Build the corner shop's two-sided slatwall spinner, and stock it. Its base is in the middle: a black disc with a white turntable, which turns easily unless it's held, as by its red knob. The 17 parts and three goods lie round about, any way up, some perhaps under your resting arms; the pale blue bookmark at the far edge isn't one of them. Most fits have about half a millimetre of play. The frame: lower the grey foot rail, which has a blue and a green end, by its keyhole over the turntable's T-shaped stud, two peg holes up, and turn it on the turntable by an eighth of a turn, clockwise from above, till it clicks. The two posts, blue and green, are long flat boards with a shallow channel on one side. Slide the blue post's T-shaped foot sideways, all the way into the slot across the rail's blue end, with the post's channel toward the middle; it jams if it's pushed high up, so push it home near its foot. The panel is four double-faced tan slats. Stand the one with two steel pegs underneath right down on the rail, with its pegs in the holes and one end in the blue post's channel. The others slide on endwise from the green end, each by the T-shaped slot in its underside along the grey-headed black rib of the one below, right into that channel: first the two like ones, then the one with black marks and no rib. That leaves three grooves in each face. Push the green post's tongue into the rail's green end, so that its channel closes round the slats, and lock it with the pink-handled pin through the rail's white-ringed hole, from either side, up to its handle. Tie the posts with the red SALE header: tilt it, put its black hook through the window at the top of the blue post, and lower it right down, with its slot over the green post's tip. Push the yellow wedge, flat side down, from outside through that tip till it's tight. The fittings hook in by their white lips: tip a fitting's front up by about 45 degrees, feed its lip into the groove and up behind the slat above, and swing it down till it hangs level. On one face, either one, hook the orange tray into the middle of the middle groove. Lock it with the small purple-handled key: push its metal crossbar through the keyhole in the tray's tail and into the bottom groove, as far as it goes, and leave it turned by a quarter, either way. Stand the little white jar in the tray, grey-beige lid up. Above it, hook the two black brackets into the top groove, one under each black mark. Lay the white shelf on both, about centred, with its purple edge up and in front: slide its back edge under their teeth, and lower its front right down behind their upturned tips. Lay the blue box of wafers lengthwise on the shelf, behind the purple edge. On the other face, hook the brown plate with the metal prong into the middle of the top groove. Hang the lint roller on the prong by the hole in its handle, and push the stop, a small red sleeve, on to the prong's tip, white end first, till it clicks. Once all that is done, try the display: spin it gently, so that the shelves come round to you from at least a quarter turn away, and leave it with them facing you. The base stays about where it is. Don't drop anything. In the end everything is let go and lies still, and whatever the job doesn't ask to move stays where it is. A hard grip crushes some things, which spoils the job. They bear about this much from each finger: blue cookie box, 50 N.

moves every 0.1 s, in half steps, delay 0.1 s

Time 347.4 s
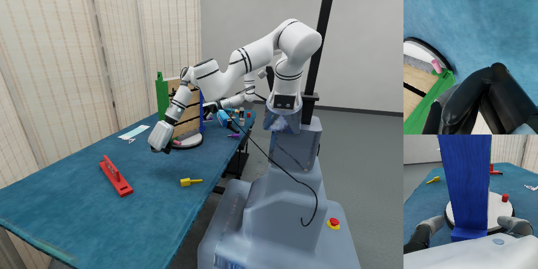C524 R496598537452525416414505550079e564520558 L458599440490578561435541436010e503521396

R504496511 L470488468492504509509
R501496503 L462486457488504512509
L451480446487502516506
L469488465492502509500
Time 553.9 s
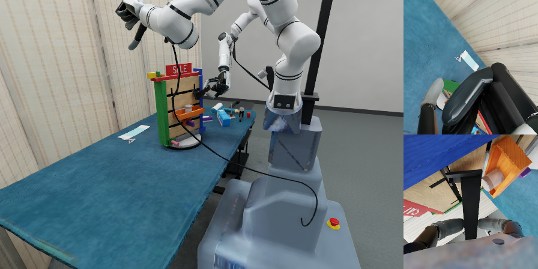C524 R503553499409525466538585463018e566460546 L440495437451572549478435573085e524456377

R500520500518502519490
R497520501518502519490
R497518501520500519490
R497518503520500519490
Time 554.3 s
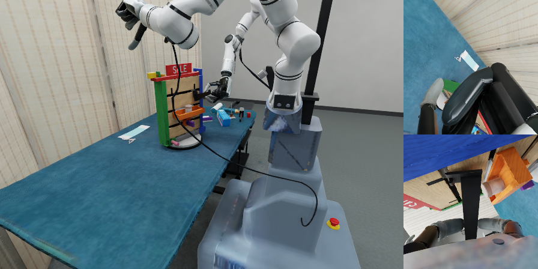C524 R503557499406517469525593475018e567458546 L440495437451572549478435573085e524456377

R497518503516502518490
R497518503513502514490
R499512502508502508490
R497508503506502507490
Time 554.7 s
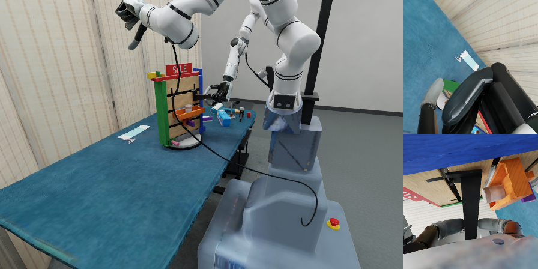C524 R502560499405509471514598485018e567460548 L440495437451572549478435573086e524456377

R497512503509500510490
R498514504510500511490
R498514504509502510490
R497508501505500504490
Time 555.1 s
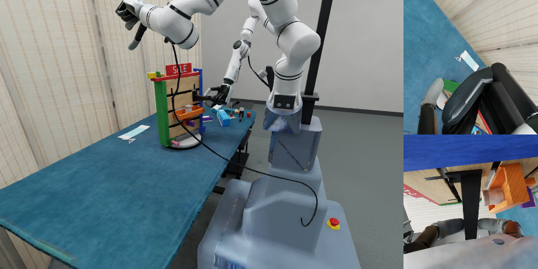C524 R502563500404504471507599491018e566462550 L440495437451572549478435573086e524456377

hold
hold
hold
R499500502500500500524
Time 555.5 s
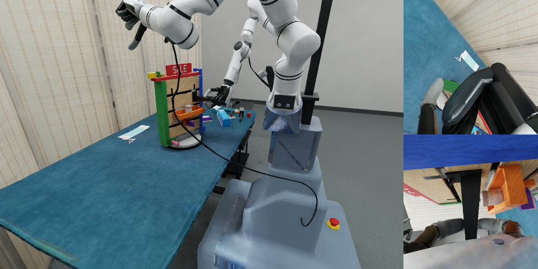C524 R502563500404504471506600493018e565464550 L440495437451572549478435573086e524456377

R500500500500500500524
R500500500500500500514
R500502500500500500505
hold
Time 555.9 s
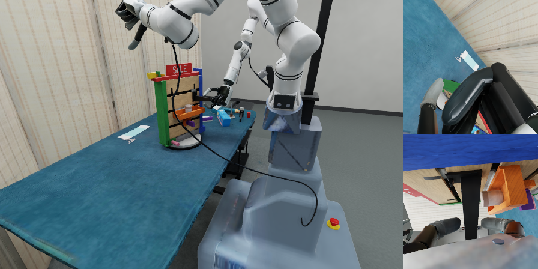C524 R501563500404504471506600493030e565464550 L440495437451572549478435573086e524456377

hold
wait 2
R525498507
R550498515
R553502523497502501500
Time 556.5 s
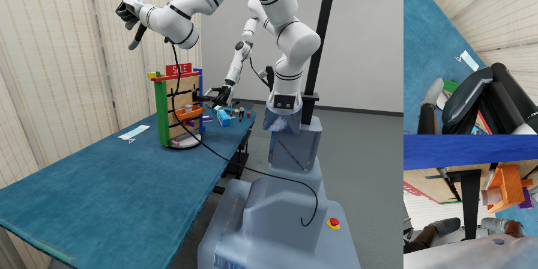C524 R505563500404504471506600493030e568465553 L440495437451572549478435573086e524456377

R543504527495506507500
R514522539491514516532
R487538546486518522532
R485526530492514514517
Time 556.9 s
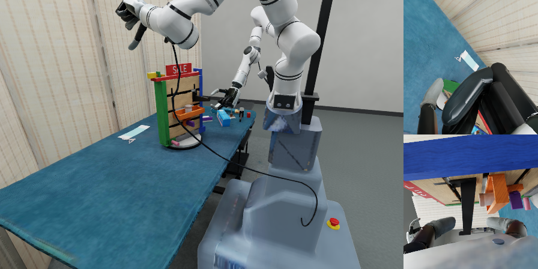C524 R511567507403495476498599488050e578476566 L440495437451572549478435573086e524456377

R480526531493512512533e552594536
R472536534490512518532e570624535
R473542547484522511516
R474528539488506512505
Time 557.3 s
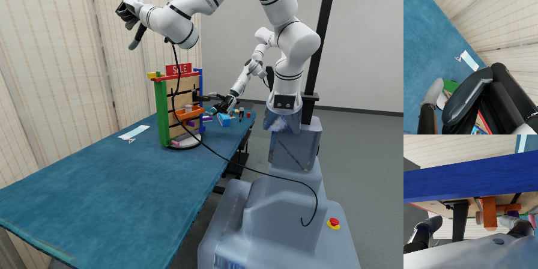C524 R506574514402483486486597483085e589498574 L440495437451572549478435573086e524456377

R476520540493498512500
R481516540494500508500
R486504522496494505500
R488500519497492501500
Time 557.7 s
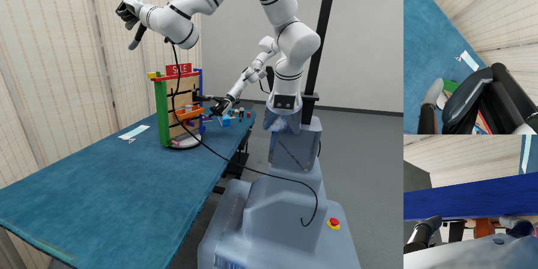C524 R502577521404475487479595478085e596507575 L440495437451572549478435573086e524456377

R486498522500490500500
R485498520500490500500
R488500517500490500500
R493500510e475478498
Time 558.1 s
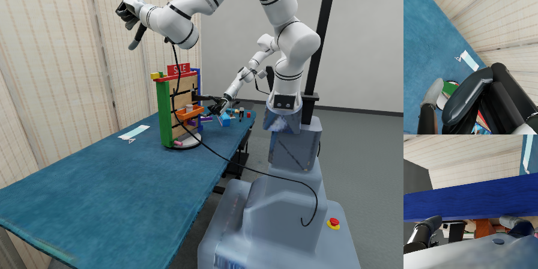C524 R499577525405475480480595476086e593505575 L440495437451572549478435573086e524456377

R494500508501496498500e473476497
R491500511497500497500
R490500513500494500500
R492500509e476484494
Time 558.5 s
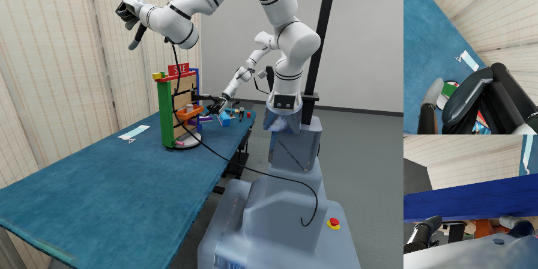C524 R498577527406475477481595475086e589502574 L440495437451572549478435573086e524456377

R493500506502496501500
R495500507499498497500
R496498505
R498498504
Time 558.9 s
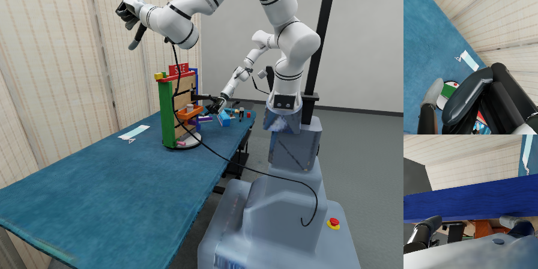C524 R496578528406476474482595475086e585500574 L440495437451572549478435573086e524456377

hold
hold
R512498488497510501500
R524498475493520501500
R528500481480526502500
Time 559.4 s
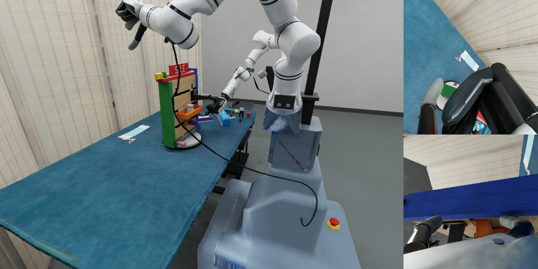C524 R498577527406475478480595475086e589502574 L440495437451572549478435573086e524456377

R520500498472526505500
R522504509469526506500
R524502510467526505500
R527504514467524505500
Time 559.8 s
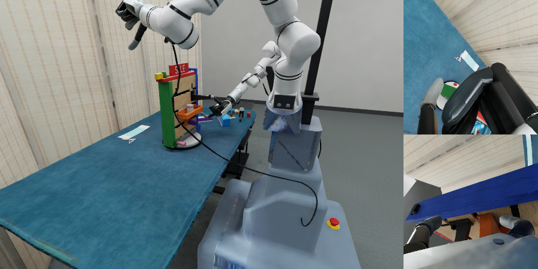C524 R503578527405470501472588462086e604515573 L440495437451572549478435573086e524456377

R528504516467524505500
R530508522467526505493
R533506521467526505493
R534508523469524506492
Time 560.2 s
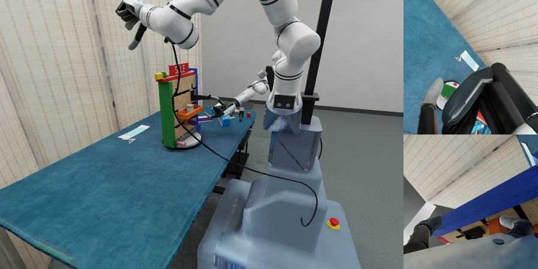C524 R509579530408469525461576448086e617526568 L440495437451572549478435573086e524456377

R533510525469524506494
R536512527467526505493
R537512525467526505495
R538514527469524506493
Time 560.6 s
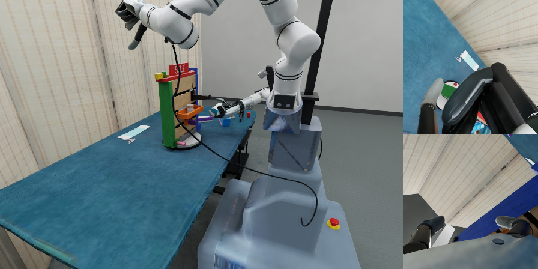C524 R516581535416474547448562441075e627533560 L440495437451572549478435573086e524456377

R537514529469524506495
R537514529469524506493
R538514527467524505495
R539516530467526505494
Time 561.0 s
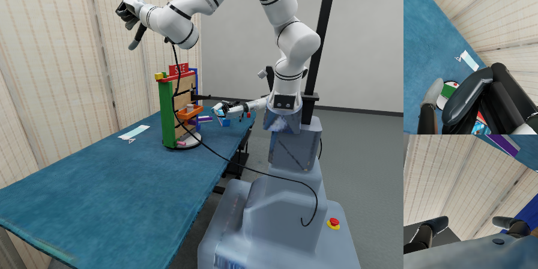C524 R524584541427484566435545439063e633537553 L440495437451572549478435573086e524456377

R539516530469526506500
R539516530469524506493
R539516532469524506495
R539516532469526506494
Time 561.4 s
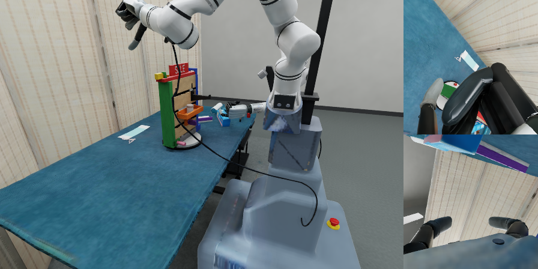C524 R532588548440498580423529443053e638540546 L440495437451572549478435573086e524456377

R540518533469526506495
R540520533469524506493
R540520533472524505495
R539520532472524505493
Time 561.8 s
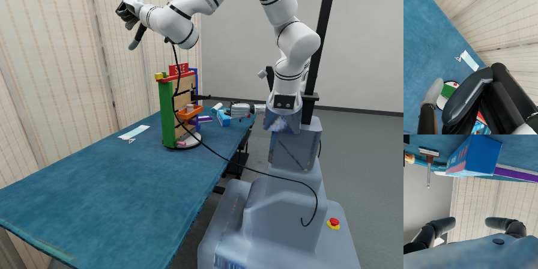C524 R540592555455515588413513453042e641542540 L440495437451572549478435573086e524456377

R539522532469526506495
R538522534469526506500
R538522534469524506500
R538524534469524506500
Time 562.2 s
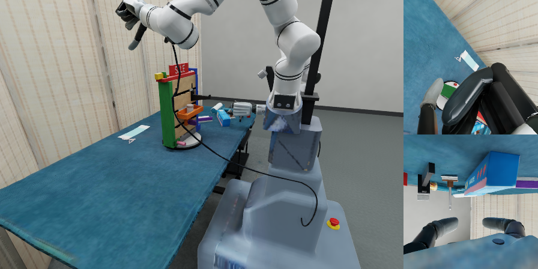C524 R548597561470534589405501468035e643542535 L440495437451572549478435573086e524456377

R536524533472526505500
R533526534472526505500
R533530534469524506500
R530528531472522505500
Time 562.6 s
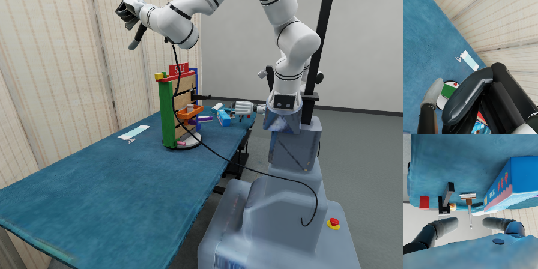C524 R555602568484553583401491486035e645542532 L440495437451572549478435573086e524456377

R525524524477520503500
R518522519481516503500
R509512510490508502500e496500509
R505510509493506501500e493500510
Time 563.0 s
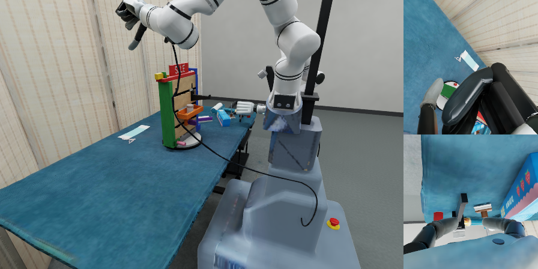C524 R560607573492565576401488500035e645542531 L440495437451572549478435573086e524456377

R506512507490506502500
R508514508490508502500
R505512509493508501500
R504512506491506501500
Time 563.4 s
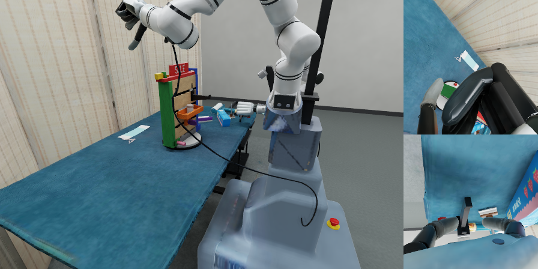C524 R561610575495569572401487506035e645542532 L440495437451572549478435573086e524456377

R506512507491506501500
R505510509493506501500
R504506506495504502500
hold
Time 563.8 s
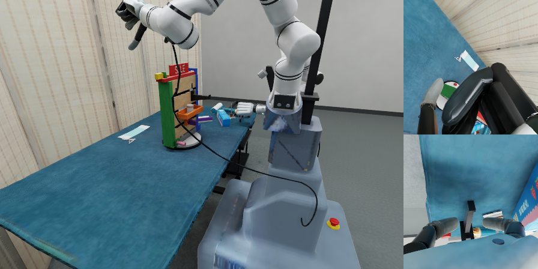C524 R562612576497573568401486511035e645543532 L440495437451572549478435573086e524456377

hold
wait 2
R499512513
R499520523
R499518523
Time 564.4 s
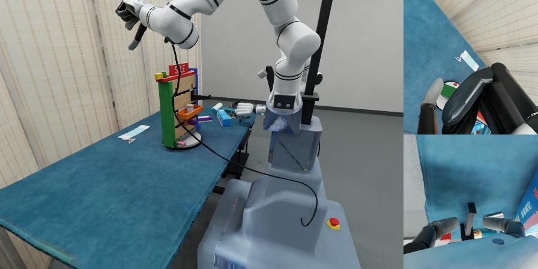C524 R562614578497574567402486511034e644543533 L440495437451572549478435573086e524456377

R498514519
R498510514
R498508510
R498508510
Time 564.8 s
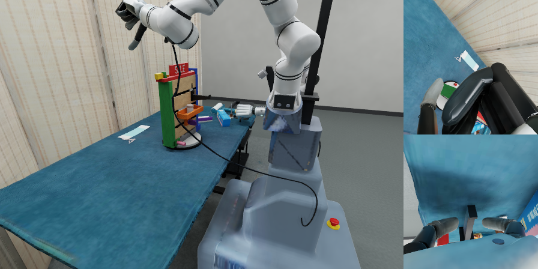C524 R562617581497574568402486511034e641545535 L440495437451572549478435573086e524456377

R498508510
R498508510
R499510508
R498506506
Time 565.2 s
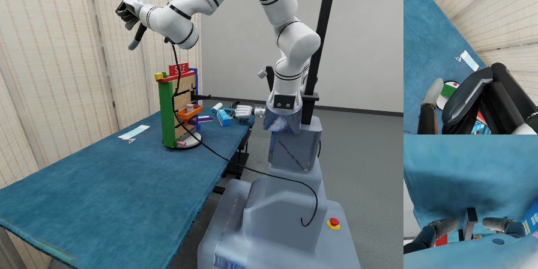C524 R562619583497574567402486511034e639546536 L440495437451572549478435573086e524456377

R497500501502500501469e491500511
R498500499500500500469e493500510
R500500500500500500494
R500500500500500500494
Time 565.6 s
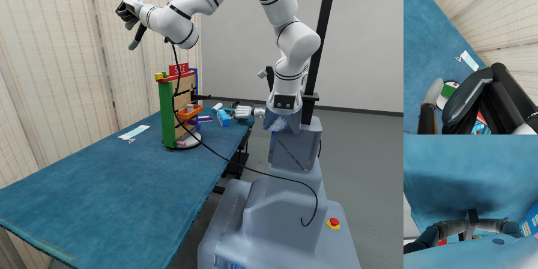C524 R562619584497574568402486511011e638546537 L440495437451572549478435573086e524456377

R500500500500500500494
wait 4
R500476500
R500454500
R503446503
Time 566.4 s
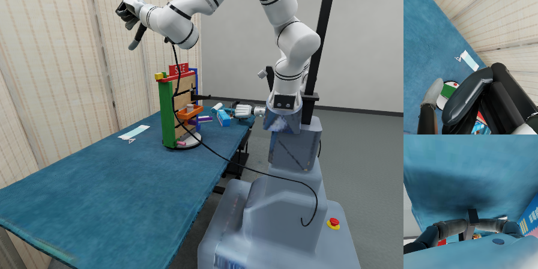C524 R561616583497573568402486511011e640544537 L440495437451572549478435573086e524456377

R503446503
R504468502
R502492501
hold
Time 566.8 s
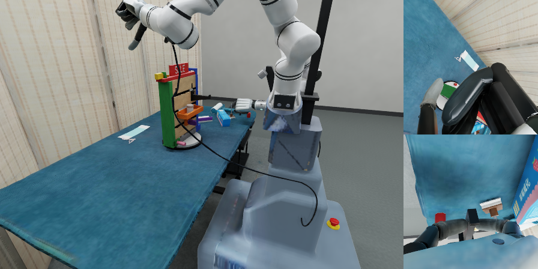C524 R562608583497574568402486511011e645538539 L440495437451572549478435573086e524456377

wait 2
R499464497489488500494
R495428491480476500494
R496410489478472499494
R493414482477470499494
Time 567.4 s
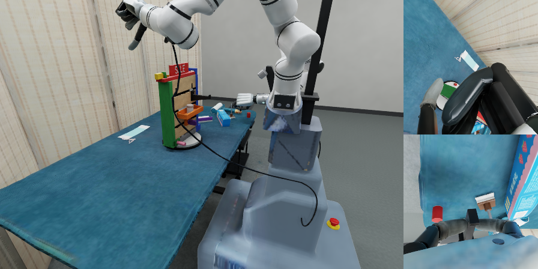C524 R561598582489580559401486502011e649526546 L440495437451572549478435573086e524456377

R489412476478470499494
R482410471481468498494
R478410465481468498494
R477408462483468499494
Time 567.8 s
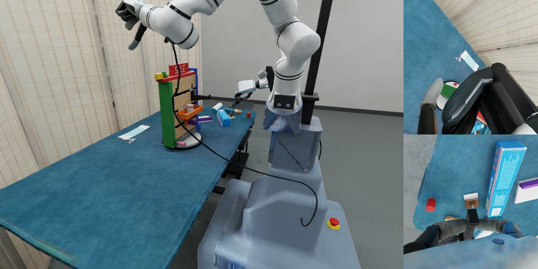C524 R558581576479589539403484484011e647498558 L440495437451572549478435573086e524456377

R475410452484468497494
R473410447484466497494
R467414440484468497494
R464416437486468498494
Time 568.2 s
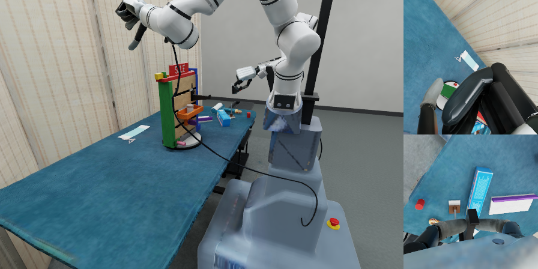C524 R553563566474595519408481466011e636474561 L440495437451572549478435573086e524456377

R460420431486468498494
R461424429488470497494
R459430423488472497494
R458434421488472497494
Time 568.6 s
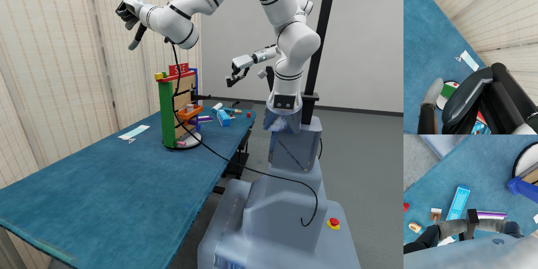C524 R546547551474597502416478451011e625459557 L440495437451572549478435573086e524456377

R463448430493476497494
R468458438494482498494
R470464443493484497494
R479478467498490499494
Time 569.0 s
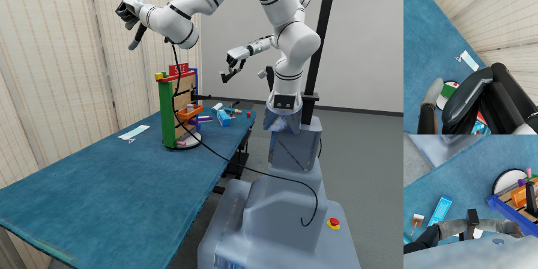C524 R539537537477597491423476440011e619451553 L440495437451572549478435573086e524456377

R480480465498490499494
R474474450493488495494
R467468440495484496494
R480482465498490499494
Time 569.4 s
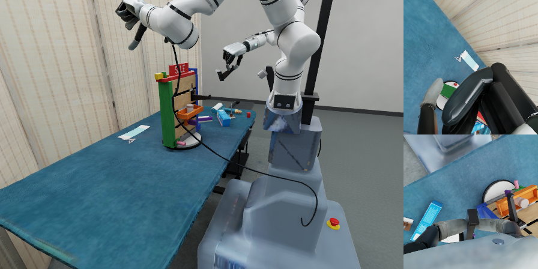C524 R534532528481597485428476435011e617449551 L440495437451572549478435573086e524456377

R480484465498490499494
R472480449495490496494
R464474437495486496494
R480486461496490498494
